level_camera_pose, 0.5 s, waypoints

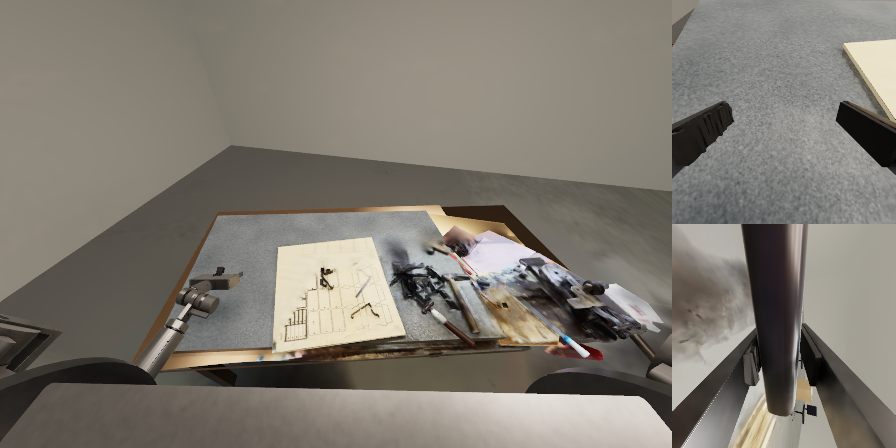R 1202 929 -26, 95 31 11, 32 -94 -12, 28. L -514 876 582, 3 67 74, 100 -3 -1, 96. Base. Camera 976, 0 68 73, 100 0 0
R801732244595531511532406488028 L371719395503567574600497499096 B500500500

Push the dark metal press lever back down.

R799732245595531511532406488068 B500500501
